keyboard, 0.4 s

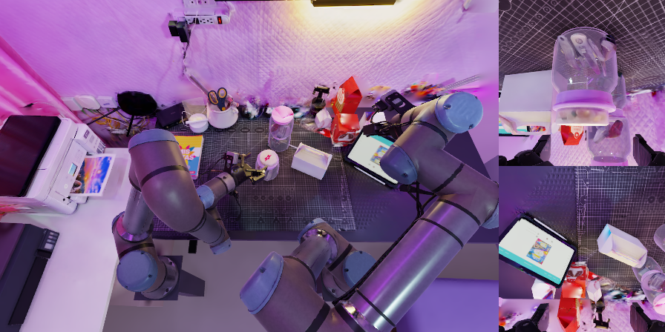R 389 654 467, 2 87 48, -100 1 3, 87. L 14 930 532, 66 33 68, -72 0 69, 87. Camera 1090, -2 88 48, 100 2 0

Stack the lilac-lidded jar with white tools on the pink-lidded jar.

L> a8 f11 s8 e1
